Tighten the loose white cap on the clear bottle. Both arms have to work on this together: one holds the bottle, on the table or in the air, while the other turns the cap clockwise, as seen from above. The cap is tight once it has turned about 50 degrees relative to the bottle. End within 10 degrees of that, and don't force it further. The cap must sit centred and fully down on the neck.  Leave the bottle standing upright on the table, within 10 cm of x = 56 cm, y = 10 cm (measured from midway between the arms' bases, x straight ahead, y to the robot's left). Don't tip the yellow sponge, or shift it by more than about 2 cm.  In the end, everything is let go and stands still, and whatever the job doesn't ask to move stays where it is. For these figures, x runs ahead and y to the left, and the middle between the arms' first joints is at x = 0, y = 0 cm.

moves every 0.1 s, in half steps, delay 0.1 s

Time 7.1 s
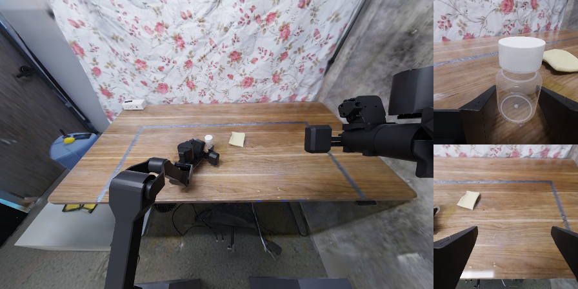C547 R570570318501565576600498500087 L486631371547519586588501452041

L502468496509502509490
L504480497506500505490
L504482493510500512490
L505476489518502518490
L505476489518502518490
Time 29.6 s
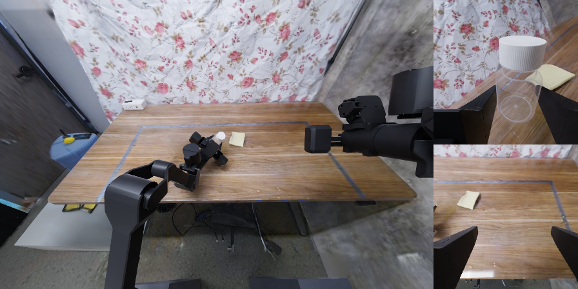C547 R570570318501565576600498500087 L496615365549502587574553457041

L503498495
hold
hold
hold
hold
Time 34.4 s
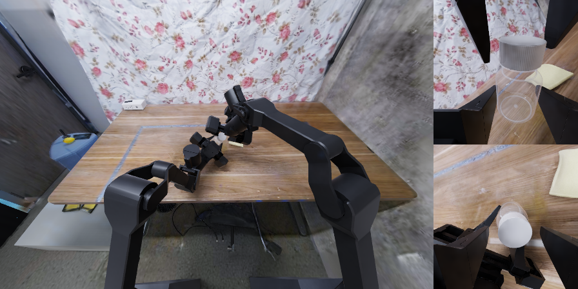C547 R500606357463582544591542499060 L497615364550501587572556458041

hold
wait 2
R500500500501500498495
R500500500500498500495
R500500500500498500495
R500500500500500500495
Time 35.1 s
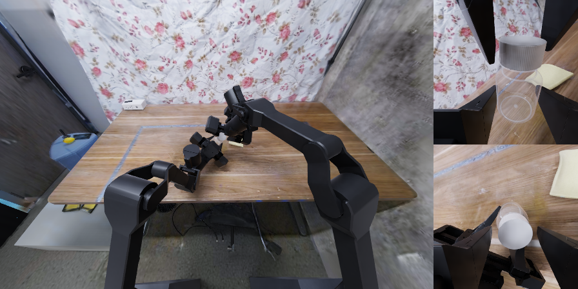C547 R500606357463582544591542499053 L497615364550501587572556458041

R500502500500500500495
R500502500500500500495
R500500500500500500495
R500498500500500500495
R500500500500500500495
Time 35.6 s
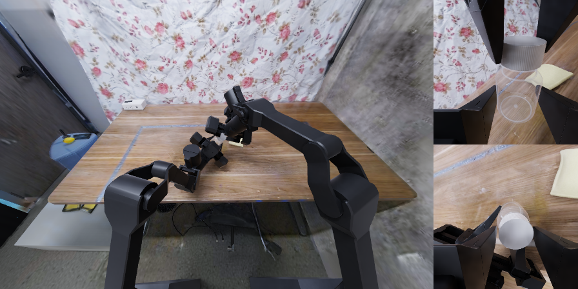C547 R500606357462582544591542500039 L497615364550501587572556458041

R500502500500500500495
R500500500500500500495
R500500500500500500495
R500500500500500500495
R500500500500500500495
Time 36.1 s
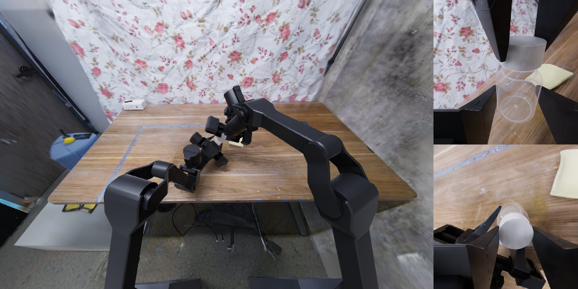C547 R500606357463582544591542500034 L497615364549501587572555458041

R500500500500500500495
R500500500495512506508
R500500500489524514500
R498500499484530519500
R500500500485530517500
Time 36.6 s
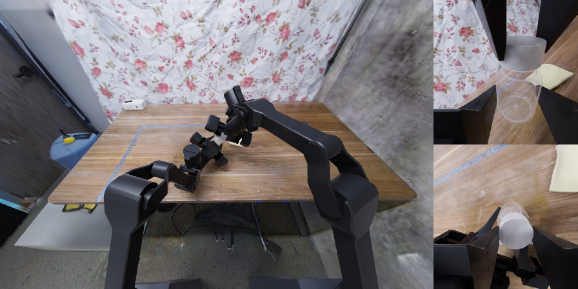C547 R500606357463582544586548485034 L497615364550501587572555458041

R500500500487530518500
R500500500487530518500
R500500500485530517500
R500500500485530517500
R500500500487530518500
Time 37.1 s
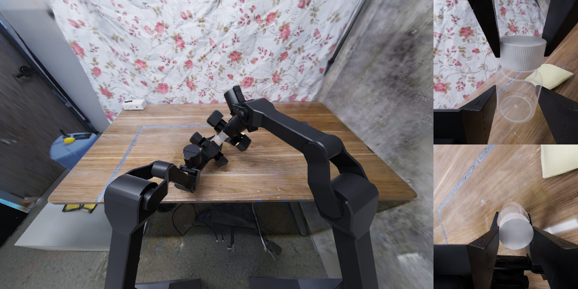C547 R500606357463582544571556457034 L497615364550501587572555458041

R500502500487530518500
R500502500485530517500
R500500500484530519500
R500502500485530517500
R498500499487530518500
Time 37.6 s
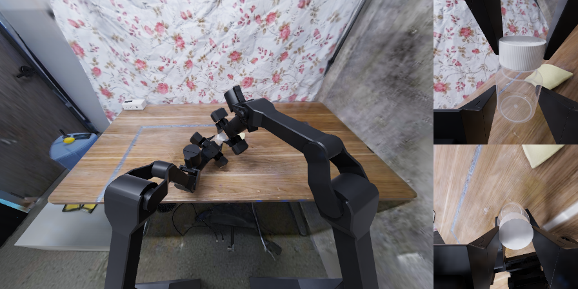C547 R500606357463581544548558434034 L497615364550501587572556458041

R500500500492518512500
R500502500496506505500
hold
hold
hold
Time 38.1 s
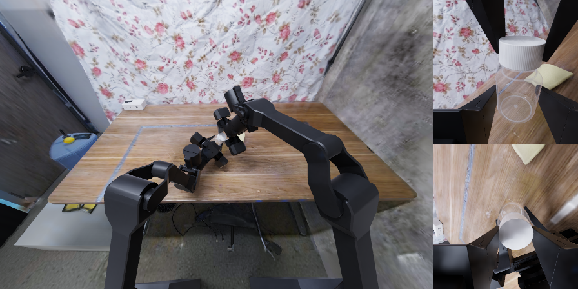C547 R499606357462581544539557428034 L497615364550501587572556458041

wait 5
R500500500496510505500
R501500498492520512500
R500498500494516508500
R498500499496506503500
hold
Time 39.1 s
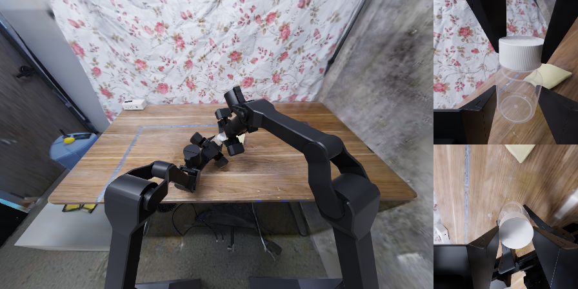C547 R499606357463581544530556423035 L497615364550501587572556458041

hold
hold
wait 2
R502500501500500500526
R500498500502498501526
R500498500502500501516
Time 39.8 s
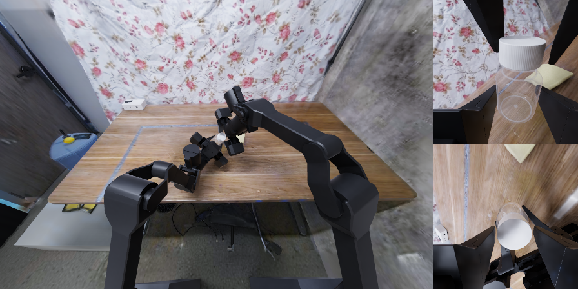C547 R500606357463582544530556423054 L497615364549501587572556458041

hold
hold
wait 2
R505492494
R509482486
R510478485
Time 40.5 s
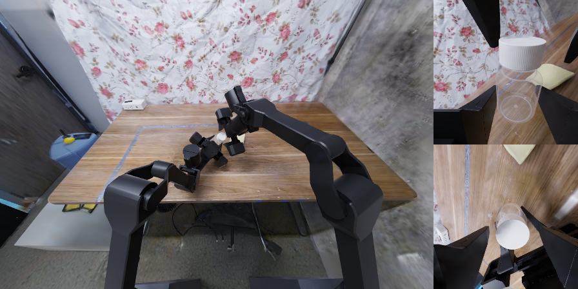C547 R500605356463581545530556423059 L497615364549501587572556459041

R510476485
R511482487
R511484486 L495504502495500496490
R512482484 L495504502491500491490
R511480481 L492506503487500489490
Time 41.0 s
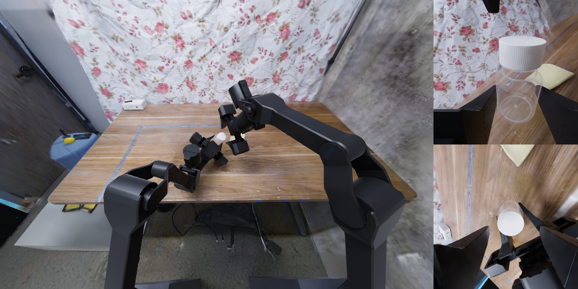C547 R503599353463581545530556423059 L496615364549502587573554458041

R511480481 L493506501487500489490
R510484485 L496504500489500490490
R510484485 L496506500489500490490
R509482482 L497508501489500490490
R511482481 L495510502488500488490
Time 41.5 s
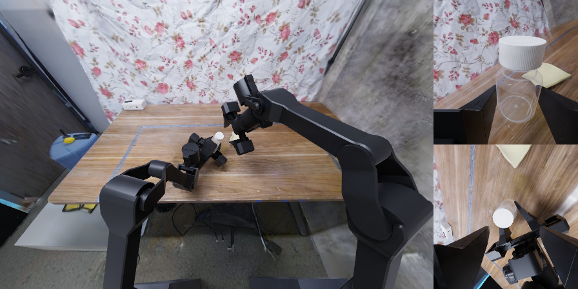C547 R506595349463581545530556423059 L495617364549506587578542453041

R512482479 L495508502488500488490
R511486483 L496506500489500490490
R511488481 L496508500489500490490
R512488479 L495508502489500490490
R511488477 L497512501487500489490
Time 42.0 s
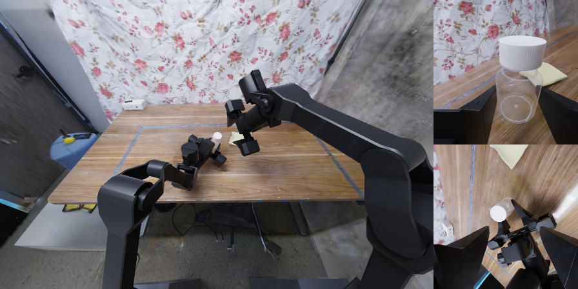C547 R508590344463581545530556423059 L494619364549510586581530450041

R511486477 L497510501487500489490
R511490481 L497510501491500491490
R507494490 L497514501486502487490
R502500496 L495518502482502482490
L497518501482500482490
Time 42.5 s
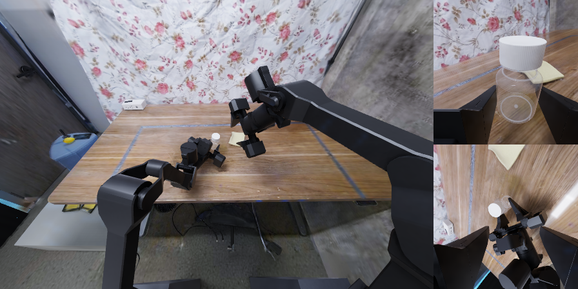C547 R511587340463581545530557423059 L493622364551514585584516448041

L497518501487500489490
L499516502494500495490
L498516499
L498514499497500496490
L499512502
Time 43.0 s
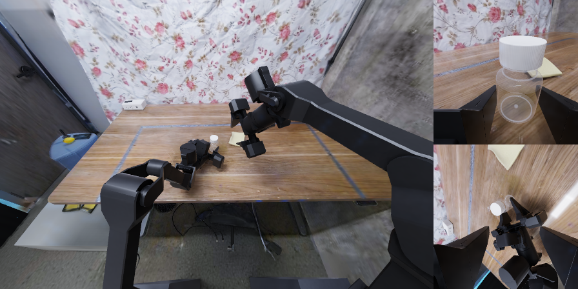C547 R511588340463581545530556423059 L492626365551517584585505447041

L499510502497500496490
L497510501496500498490
L498510499496500498490
L500510500497500496490
L500510500
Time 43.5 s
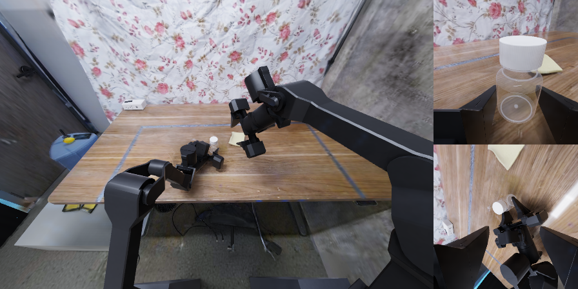C547 R511587340463581545530556423059 L492629364552518584585502447041

L498510499497500496490
L497508501
L500510500
L500508500
L502508501
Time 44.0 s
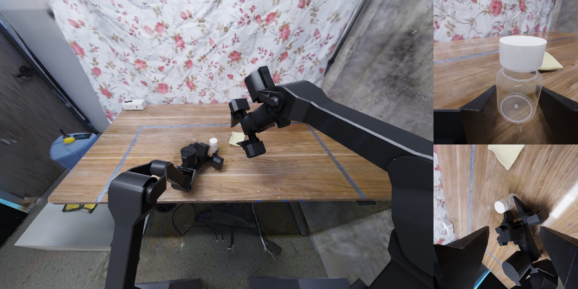C547 R511587340463581545530556423059 L492631364552518583585499447041

L499508502
L500504500
hold
hold
hold
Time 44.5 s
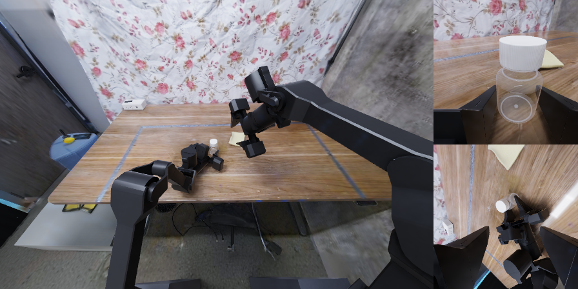C547 R511587340463581545530556423059 L492632364552518583585499447041

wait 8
L500500500500500500534
L499500502500500500534
L497500501500500500528
L500500500500500500506
hold
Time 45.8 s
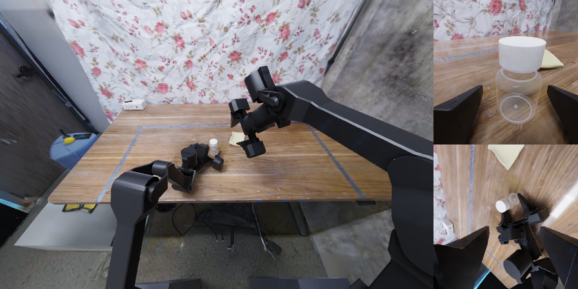C547 R511587340463581545530556423059 L492632364552518583585499447076

hold
hold
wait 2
L494498490
L487494480
L485494475
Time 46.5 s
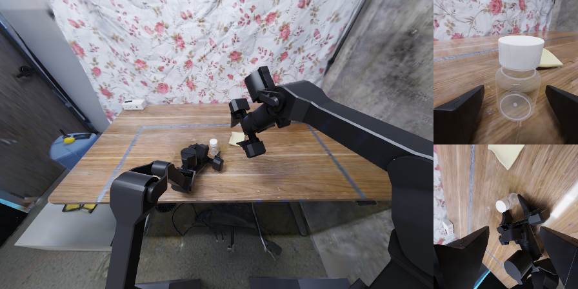C547 R511587340463581545530556423059 L491632363552519583585499447072

L484492474
L486492478
L488490479
L488486479
L486484478
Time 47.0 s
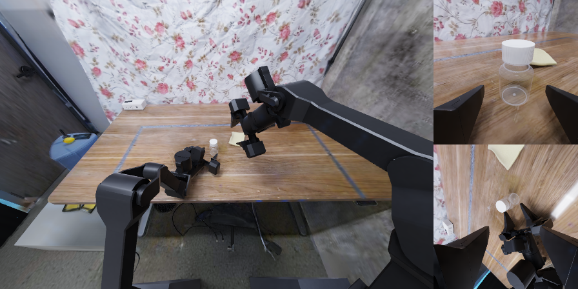C547 R511587340463581545530556423059 L488629357552518583585499447072

L486484478
L489484481
L490482484
L492478485
L489476486
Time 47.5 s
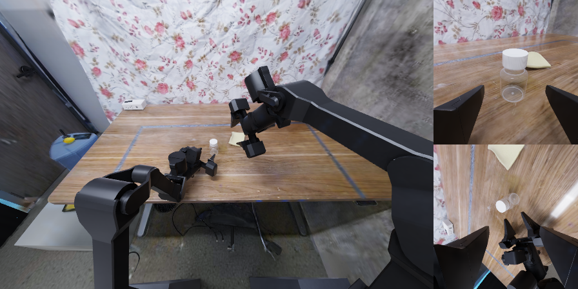C547 R511587340463581545530556423059 L485625353552518583585499447072

L492476485
L491478487
L496488494
hold
hold
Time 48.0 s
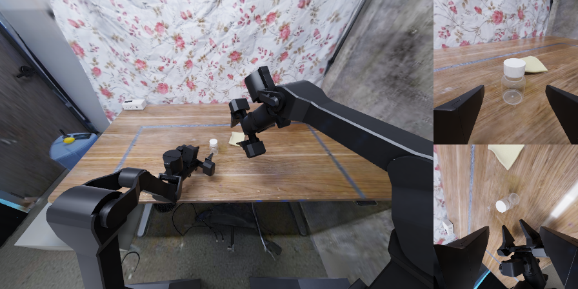C547 R511587340463581545530556423059 L483620351552518583585499447072

hold
hold
hold
hold
hold
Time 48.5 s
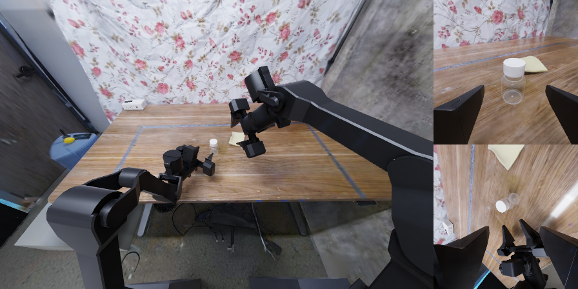C547 R511587340463581545530556423059 L483620351552518583585499447072

hold
hold
hold
hold
hold
